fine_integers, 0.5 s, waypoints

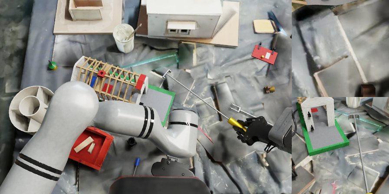R 280 -268 81, 41 50 -76, 77 -64 0, 18. L 234 -70 28, 6 -2 -100, 28 96 0, 29. Camera 108 2 853, 32 1 -95, 0 -100 -1
27998,-26786,8124,-24395,-11468,-9032,1777,23412,-6992,2807,4388,30446,-155,2939

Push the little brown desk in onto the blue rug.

28000,-26788,8125,-24393,-11460,-9038,0,23381,-6997,1487,4256,30565,-335,2936
